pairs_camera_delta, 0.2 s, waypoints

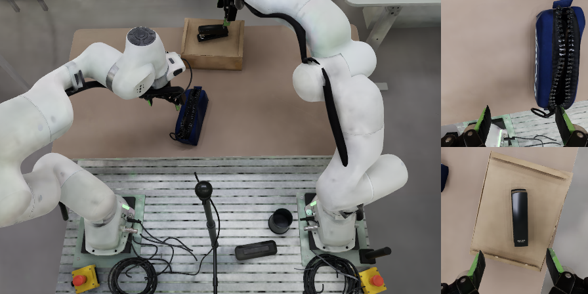R 9 -475 1262, -18 43 88, -24 -89 39, 88. L -185 -137 1163, 2 39 92, 98 17 -10, 88. Camera 1174, -2 -39 -92

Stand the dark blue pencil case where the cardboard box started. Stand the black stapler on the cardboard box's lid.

R: position x=+1 y=+0 z=+1 rotation rx=+0.2 ry=+0.0 rz=+0.0 | L: position x=-7 y=+2 z=-2 rotation rx=-0.1 ry=-0.1 rz=+0.2
